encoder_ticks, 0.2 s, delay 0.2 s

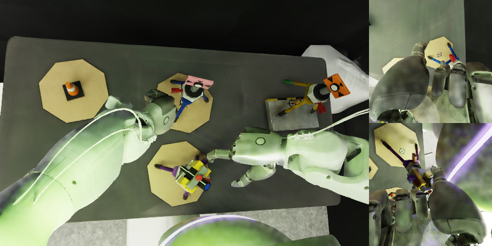R joints 130 -58 -40 128 -66 17 5, 285 -55 257, -33 28 -90, -81 -57 11, 67, tips -60 -51 202, -58 -130 201, -29 -73 101, -9 -77 96, 11 -85 87. L joints 134 -27 -67 104 -127 -17 -4, 477 104 175, 57 9 -82, 24 -97 6, 66, tips -54 58 199, -53 137 198, -23 80 98, -2 81 92, 15 86 84. Camera 324 163 857, 14 -20 -97, -11 -98 19
3527,1390,1594,3499,1295,2239,2105,67,-60,-51,202,-58,-130,201,-29,-73,101,-9,-77,96,11,-85,87,3578,1742,1288,3234,603,1858,1998,66,-54,58,199,-53,137,198,-23,80,98,-2,81,92,15,86,84

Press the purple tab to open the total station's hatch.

3521,1373,1586,3517,1272,2216,2093,70,-60,-51,202,-57,-130,201,-29,-73,101,-9,-77,96,11,-85,87,3578,1742,1288,3234,603,1858,1998,69,-54,58,199,-53,136,198,-23,80,98,-2,81,92,15,86,84
